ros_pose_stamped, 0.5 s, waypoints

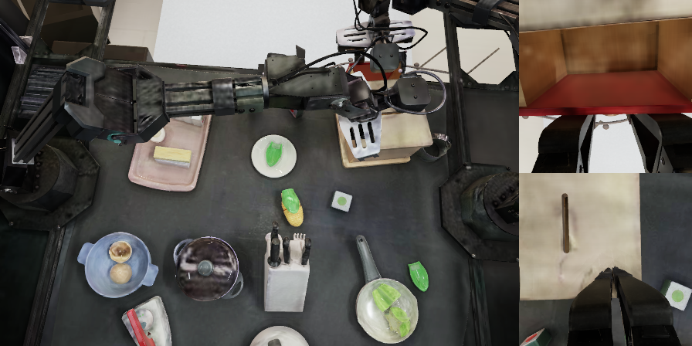R -114 183 123, -9 51 -86, 98 19 0, 0. L -304 206 53, 19 15 -97, 14 -98 -13, 22. Camera 168 -21 748, -29 0 -96, -6 100 2
right_pose: {position: {x: -0.1136, y: 0.1830, z: 0.1227}, orientation: {x: -0.614, y: -0.742, z: -0.172, w: 0.205}}
right_gripper: {position: 0.0000}
left_pose: {position: {x: -0.3037, y: 0.2058, z: 0.0528}, orientation: {x: -0.991, y: -0.062, z: -0.098, w: 0.070}}
left_gripper: {position: 0.0224}

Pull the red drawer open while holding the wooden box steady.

right_pose: {position: {x: -0.1138, y: 0.1815, z: 0.1171}, orientation: {x: -0.616, y: -0.744, z: -0.167, w: 0.198}}
left_pose: {position: {x: -0.3527, y: 0.1982, z: 0.0530}, orientation: {x: -0.993, y: -0.070, z: -0.064, w: 0.066}}
left_gripper: {position: 0.0112}
